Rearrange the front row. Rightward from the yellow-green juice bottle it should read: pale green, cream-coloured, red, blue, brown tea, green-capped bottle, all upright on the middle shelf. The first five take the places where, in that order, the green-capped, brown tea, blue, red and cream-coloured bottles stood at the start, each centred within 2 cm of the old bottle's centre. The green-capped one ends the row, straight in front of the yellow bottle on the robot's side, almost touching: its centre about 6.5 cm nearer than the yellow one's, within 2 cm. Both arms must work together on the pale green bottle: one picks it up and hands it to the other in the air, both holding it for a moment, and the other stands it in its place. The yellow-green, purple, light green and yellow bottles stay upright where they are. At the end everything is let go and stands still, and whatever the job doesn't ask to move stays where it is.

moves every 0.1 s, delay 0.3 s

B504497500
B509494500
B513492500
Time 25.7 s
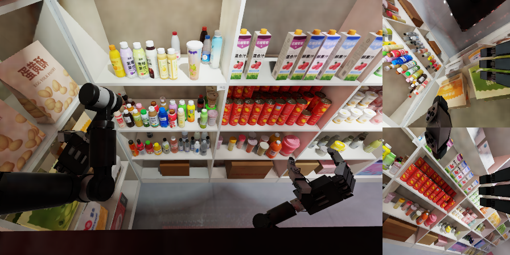C548 R616652334500535593400500500114e613652249 L390653351499563578504578437114e433627298 E500548

R498501501 B516490500
B516489500
B516489500
B516489500
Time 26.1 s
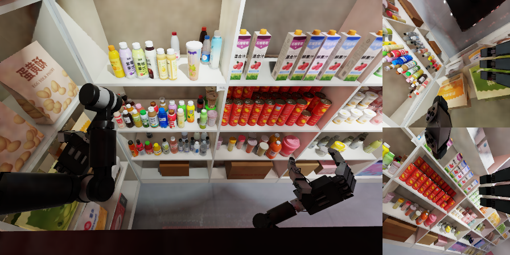C547 R612648339500535594400500500114e609647253 L386648353498563578504578437114e429622300 E500548

B517489500
B517489500
B517489500
B517489500
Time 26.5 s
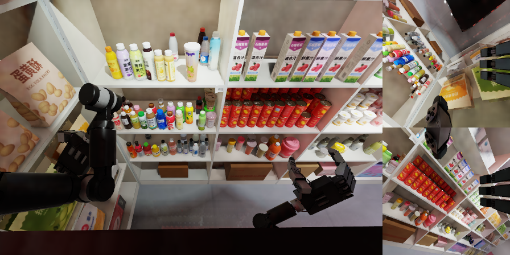C547 R615644338498535593400500498114e613644252 L389645349497563578505578437114e433619297 E500548

B516489500
B516489500
B516489500
B517489500
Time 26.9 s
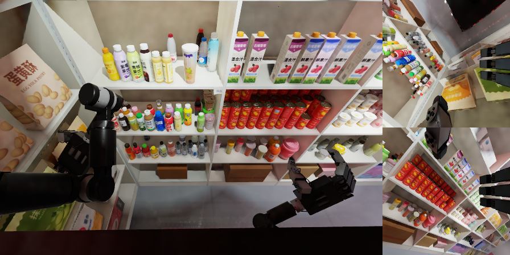C547 R617644334500536593400500500114e614643248 L391644351499563578504578437114e434618297 E500548

B517489500
B517489500
B517489500
B516489500
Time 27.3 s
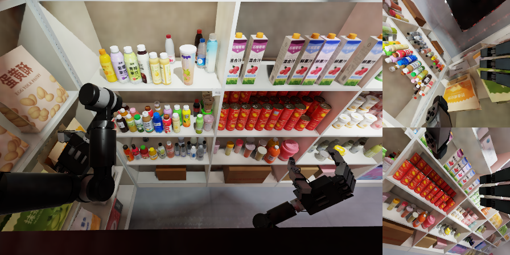C547 R617642338500536593400500500114e613641252 L391643355499563578504578437114e434616301 E500548

B516489500
B516489500
B517489500
B517489500
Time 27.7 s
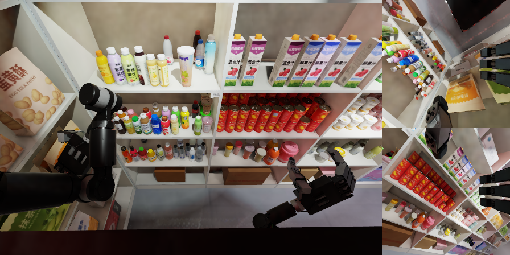C547 R617647338499536593400500499114e614646253 L390647353498563578504578437114e434621300 E500548

B517489500
B517489500
B517489500
B516489500
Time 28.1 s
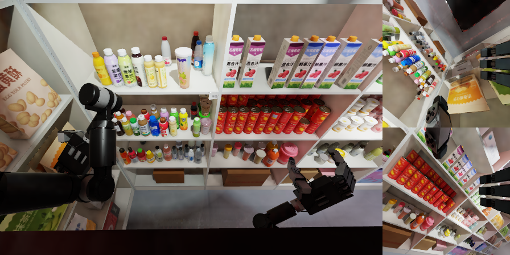C548 R616648338500536593400500500114e613647252 L390649354498563578504578437114e433623300 E500548

B516489500
B516489500
B517489500
B517489500
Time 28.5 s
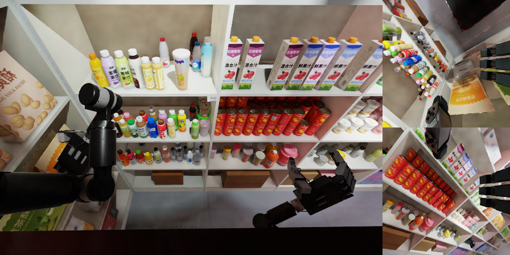C547 R619642336499536593400500499114e616641251 L392642350498563578504578437114e436616297 E500548

B517489500
B517489500
B516489500
B516489500
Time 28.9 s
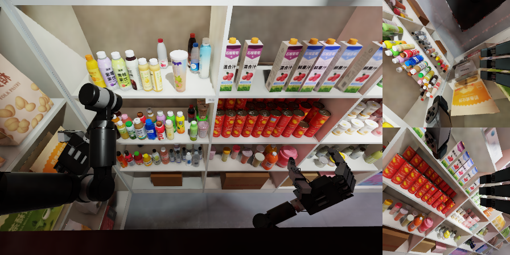C547 R616646337500536593400500500114e612645251 L390647354499563578504578437114e433621301 E500548

B516489500
B517489500
B517489500
B517489500
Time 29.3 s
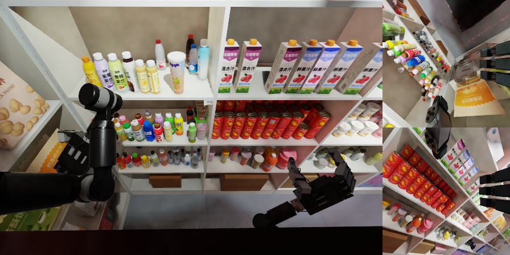C547 R613646338500536593400500500114e610645253 L387646354498563578504578437114e430620301 E500548

B517488500
B516488500
B516489500
B516489500
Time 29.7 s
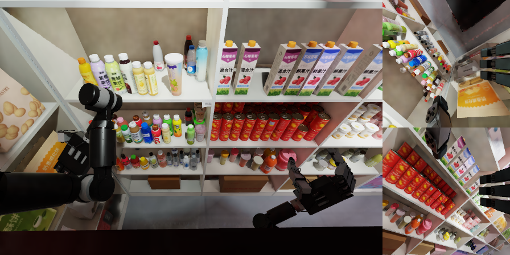C548 R615646338499536593400500499114e613645253 L389646351497563578505578437114e433620298 E500548

B517489500
B517489500
B517489500
B517489500
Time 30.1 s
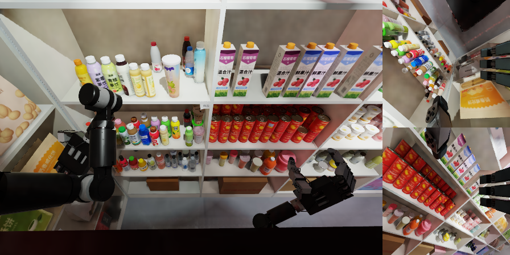C547 R616646336500536593400500500114e613645250 L390646352499563578504578437114e433620299 E500548

B517489500
B517489500
B516489500
B516489500
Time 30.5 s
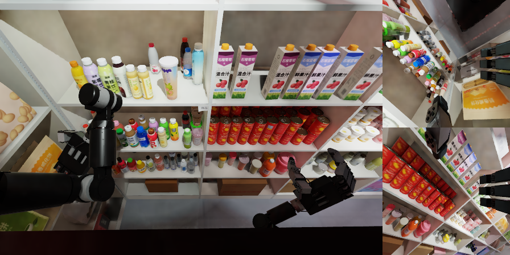C547 R621645340500536593400500500114e617644254 L394645356498563578504578437114e438619303 E500548

B516489500
B512492500
B508494500
B505497500
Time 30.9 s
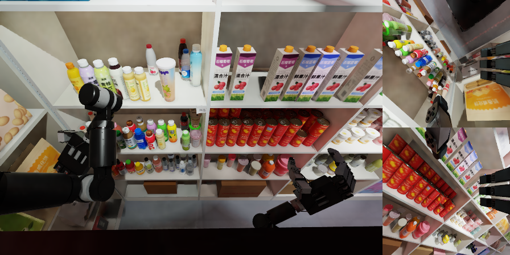C547 R616646338500536593400500500114e613645252 L390646353498563578504578437114e433620300 E500548

hold
hold
hold
hold
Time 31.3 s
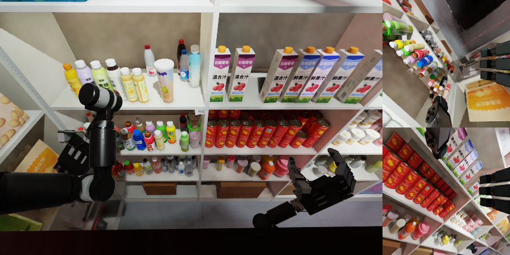C548 R615645338499536593400500499114e612644252 L389646352498563578504578437114e432620299 E500548

R500500500500500500460 L500500500500500500460
R500500500500500500460 L500500500500500500460
R500500501500500500486 L500501500500500500485
R500500500500500500479 L500501500500500500478
L499500499
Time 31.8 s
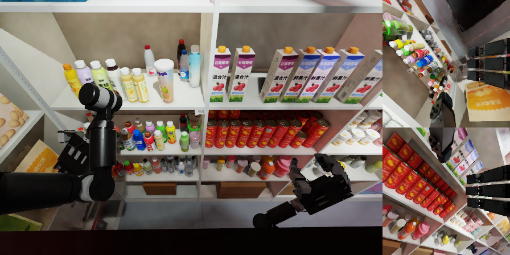C548 R615646338499536593400500499073e612644252 L389646352498563578504578437073e432620299 E500548

hold
hold
hold
hold
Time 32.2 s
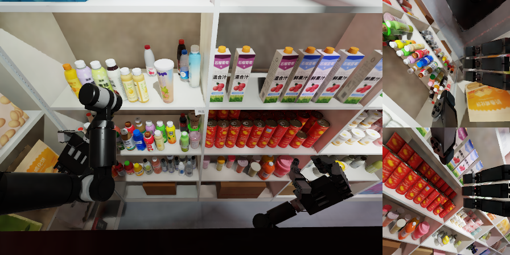C548 R615645338499536593400500499054e612644252 L389646352498563578504578437053e432620299 E500548

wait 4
L500500501e500500500
L501501502499502502500e499501499
L502503503497505505500e499503497
L503504504496507507500e498504495
L504504505496509509500e497506494
L504506507495512512500e496507493
L506507508493514514500e495508492
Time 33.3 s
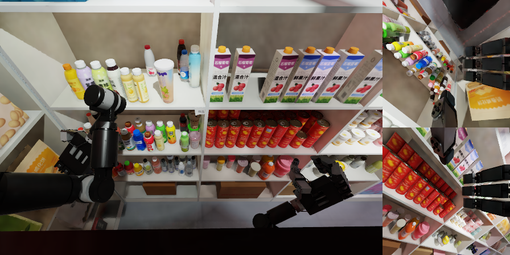C548 R615645338499536593400500499055e612644252 L390647353499565576498576435054e432620298 E500548

L508508508493515516500e495508491
L509509509493517518500e494509489
L511512509492519520500e492510489
L513513509492522522500e491511487
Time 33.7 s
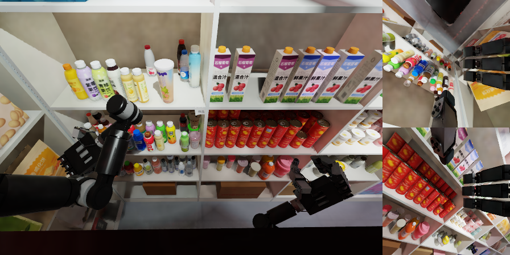C548 R615645338499536593400500499055e612644252 L392649356500572570472567431054e430623295 E500548

L515515508491523523500e490511486
L516517507491524525500e489510487
L519520505491526527500e488511486
L520522503492527528500e486511486
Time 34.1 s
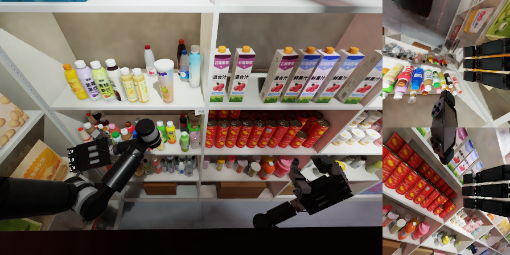C548 R615645338499536593400500499055e612644252 L398655360496579561434544439054e427628290 E500548

L520525500492528528500e485511486
L520528498491529530500e484511485
L519530495492529530500e484510485
L518532491492530530500e482510485
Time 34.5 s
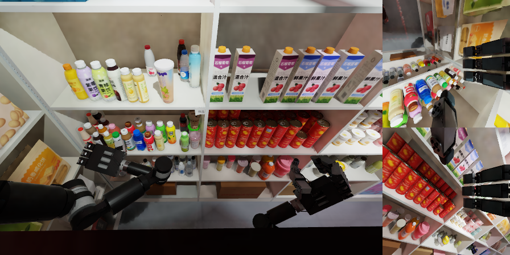C548 R615645338499536593400500499055e612644252 L406663362486583554405504469054e422632284 E500548

L516534488492531531500e480509486
L514535486493531531500e480508486
L509535484493530531500e481507487
L506534483493530531500e477507490
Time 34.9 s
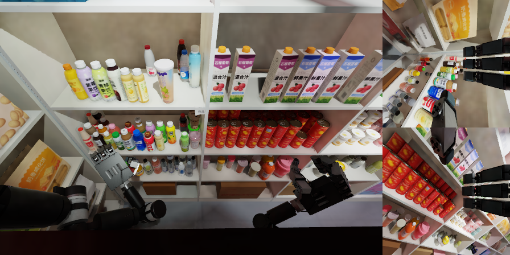C548 R615645338499536593400500499055e612644252 L414677359472580552410459515054e415636277 E500548

L501533484495530531500e479505490
L497530485496529531500e480505490
L495528486497528531500e483504490
L493522489498526529500e484503492
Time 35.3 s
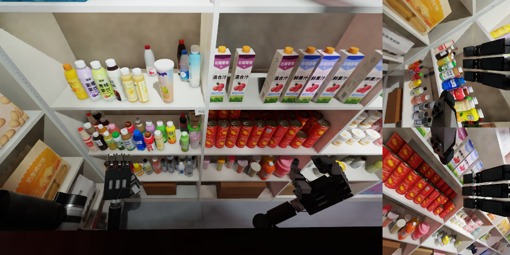C548 R615645338499536593400500499055e612644252 L418692353463571560454430554054e406639272 E500548

L494520490499526528500e484502494
L494516494501524528500e483502494
L495512497502523525500e486502494
L498508499503522524500e485501495
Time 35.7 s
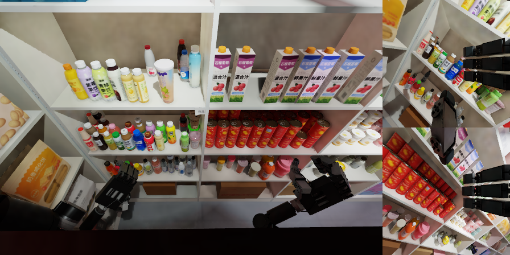C548 R615645338499536593400500499055e612644252 L417703347462557573513425565054e398641268 E500548

L500504501504520522500e489501494
L503500502505519520500e489501496
L506498502505517517500e490501496
L508497503506516515500e490501497
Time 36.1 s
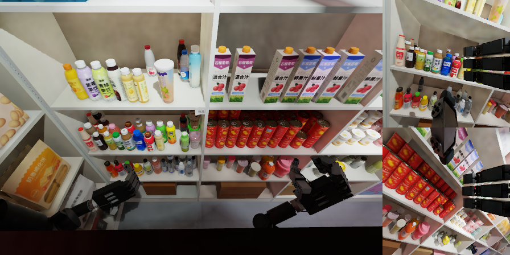C548 R615645338499536593400500499055e612644252 L415707346471541586559437550054e391642266 E500548

L510495503506514513500e492500498
L511494503505512511500e494501497
L511494502505510509500e494500497
L511494501505509507500e495500498
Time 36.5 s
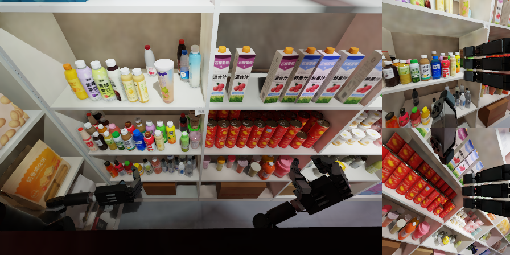C548 R615645338499536593400500499055e612644252 L418706347485528595583452528054e387642264 E500548

L509495500504507506500e496500499
L506496501503504504500e498500499
L503498501501502502500e499500500
Le499500501
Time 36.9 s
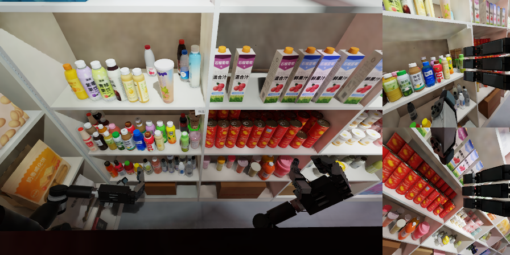C548 R615645338499536593400500499055e612644252 L422704348496521598592462512054e384642264 E500548

hold
hold
hold
hold
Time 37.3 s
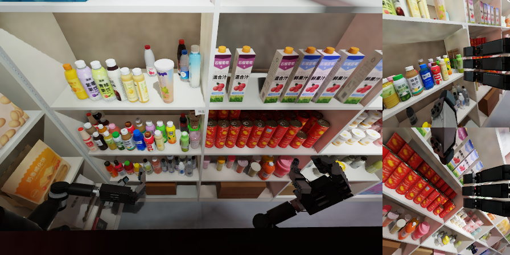C548 R615645338499536593400500499055e612644252 L424703348499519598593465508054e384642263 E500548

L498503500500500502500e498500499
L490510500499500507500e492500495
L481516500498499514500e485499491
L474519501499498520500e480498486
L472517502500498522500e475497483
L476509502502497522500e471495482
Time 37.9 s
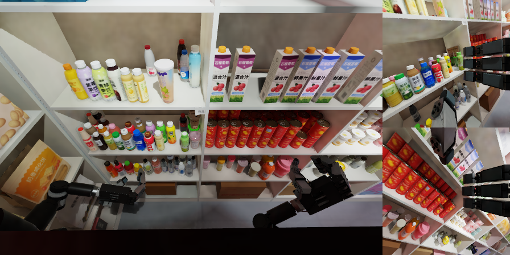C548 R615645338499536593400500499055e612644252 L421706348497520598596472509054e381642262 E500548

L485499502504496519500e470493481
L498489498506496514500e468491481
L512480494507496508500e469489482
L524474487506496502500e472488484
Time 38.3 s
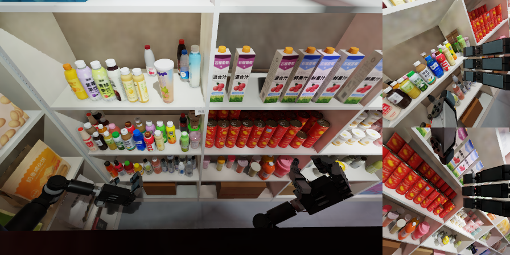C548 R615645338499536593400500499055e612644252 L410711349486518597599503514054e371640255 E500548

L531470480505496497500e474488485
L534469475504496494500e477488487
L531472475502497493500e482490491
L525478479500498493500e487493494
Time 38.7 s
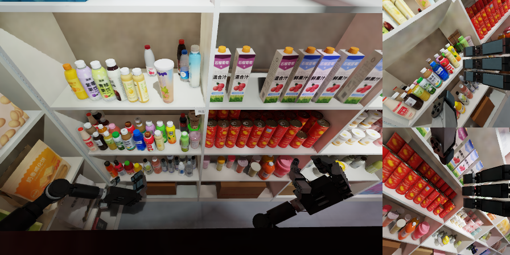C548 R615645338499536593400500499055e612644252 L417702345477508597597511522054e359635247 E500548

L514487488500499495500e493496497
L505495495e497498499
hold
hold
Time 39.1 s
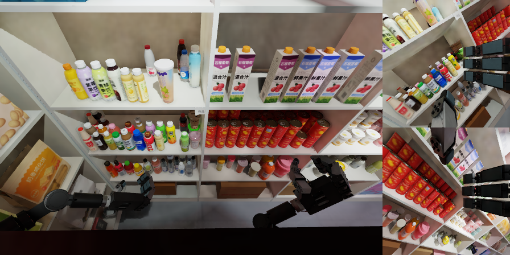C548 R615645338499536593400500499055e612644252 L429691337474508596596501526054e352631244 E500548

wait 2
R499500502500499499500e501500500
R496498506499497498500e504500499
R492496511497494496500e508499497
R487494515495491494500e511499495
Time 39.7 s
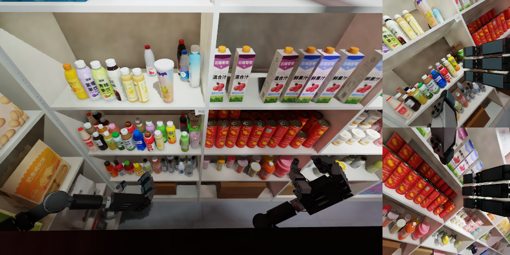C548 R615645338499536593400500499055e613644252 L429690336474508596596500526054e351631243 E500548

R481492519494489491500e514498494
R475490520494487487500e516497494
R470489519493486483500e519496493
R465489517492485478500e522495493
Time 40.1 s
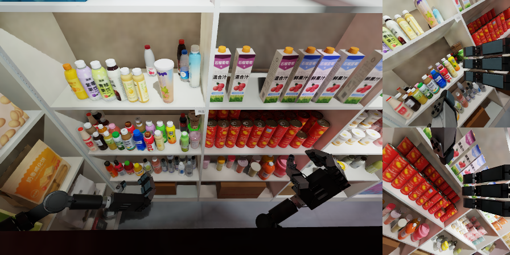C548 R610643343492541591401507488055e616644250 L429690336474508596596500526054e351631243 E500548

R459490513493485474500e523494493
R457493508494487470500e523493493
R456495503495488466500e525492492
R457500498496490462500e526490492
